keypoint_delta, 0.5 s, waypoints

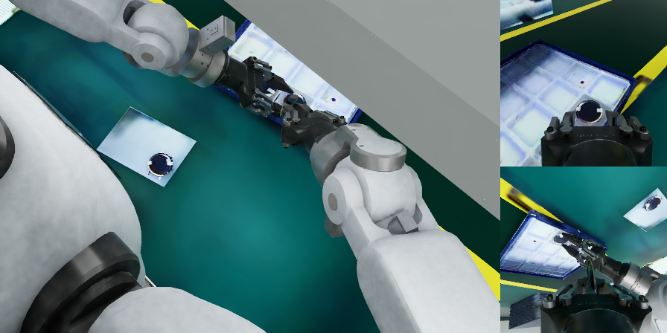R 60 788 478, -26 61 75, -96 -21 -17, 13. L 73 953 588, 74 67 2, 3 0 -100, 50. Camera 985, 0 90 43, 100 0 0

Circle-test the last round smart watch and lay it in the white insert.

R500500500488498498513503502 L430467455508500513487498534
